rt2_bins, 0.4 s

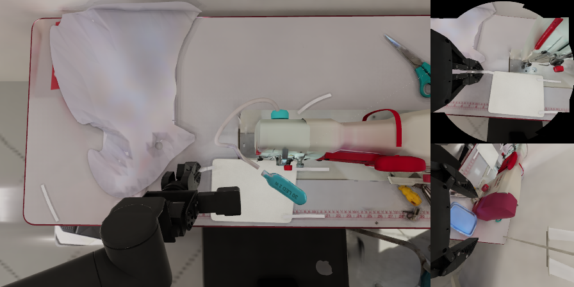R 262 -441 204, 74 32 -59, 38 -92 -2, 108. L 295 264 71, 31 -14 -94, -95 -8 -30, 9. Camera 301 194 850, 7 3 -100, 1 -100 -3

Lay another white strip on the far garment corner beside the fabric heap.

0 128 128 128 128 128 128 0 133 119 120 130 121 121 255
